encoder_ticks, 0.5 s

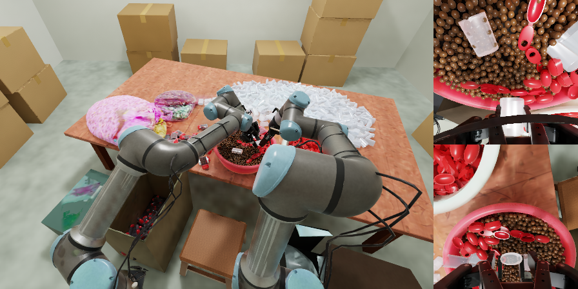R joints 74 -76 100 -121 -72 -69, 629 -261 183, 19 27 -94, -82 58 0, 54. L joints 54 -34 44 -101 -135 89, 649 -231 151, -41 -58 -71, 82 -58 0, 35. Camera -129 -55 952, 69 3 -73, 4 -100 0
2890,1189,3182,674,1230,1258,54,2664,1662,2550,902,513,3065,35

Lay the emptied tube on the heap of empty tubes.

2905,1211,3182,647,1229,1274,16,2664,1662,2550,902,513,3065,16
